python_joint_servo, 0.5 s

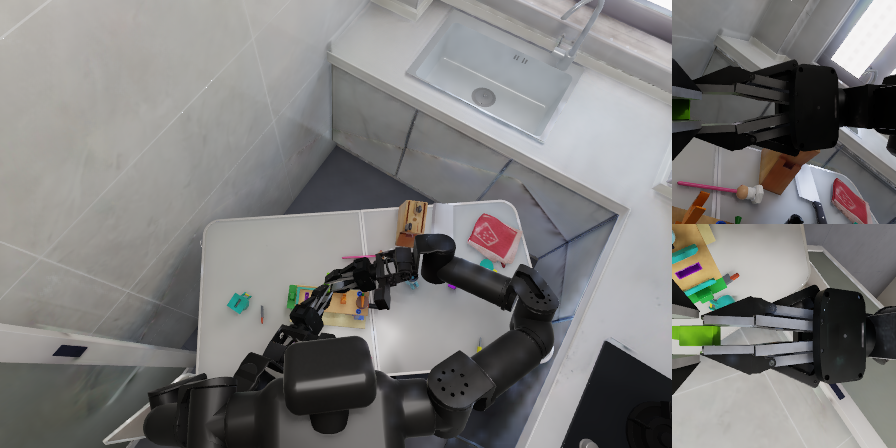R joints -64 -62 90 -111 -3 -34 22, 306 -24 296, -10 93 -37, 55 36 76, 27. L joints -1 44 -72 -157 -52 62 -10, 280 -1 303, 78 -54 -33, -55 -34 -76, 16. Camera 76 -20 1373, 35 -2 -93, -8 -100 0
right.servo_j([-1.121, -1.079, 1.578, -1.931, -0.060, -0.598, 0.389])
right.gripper.move(0.027)
left.servo_j([-0.016, 0.776, -1.261, -2.746, -0.909, 1.076, -0.168])
left.gripper.move(0.016)

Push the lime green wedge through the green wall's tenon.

right.servo_j([-1.148, -1.178, 1.568, -1.896, -0.112, -0.724, 0.439])
right.gripper.move(0.029)
left.servo_j([0.039, 0.946, -1.280, -2.741, -0.986, 0.943, -0.035])
left.gripper.move(0.000)
